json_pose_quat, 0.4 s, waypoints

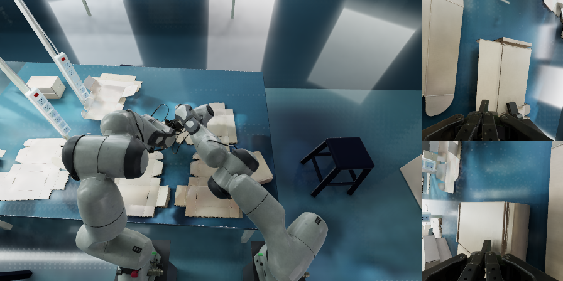R 694 271 67, 10 77 -62, 10 -63 -77, 0. L 580 316 109, 62 1 -78, 78 12 62, 0. Camera -138 -7 1170, 56 0 -83, 1 -100 1
{"right": {"position": [0.694, 0.271, 0.067], "rotation": [0.428, -0.901, -0.023, -0.066], "gripper": 0.000}, "left": {"position": [0.580, 0.316, 0.109], "rotation": [0.242, 0.625, 0.708, 0.223], "gripper": 0.000}}

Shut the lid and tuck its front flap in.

{"right": {"position": [0.700, 0.276, 0.061], "rotation": [0.436, -0.897, -0.020, -0.073]}, "left": {"position": [0.597, 0.326, 0.098], "rotation": [0.226, 0.658, 0.680, 0.231]}}
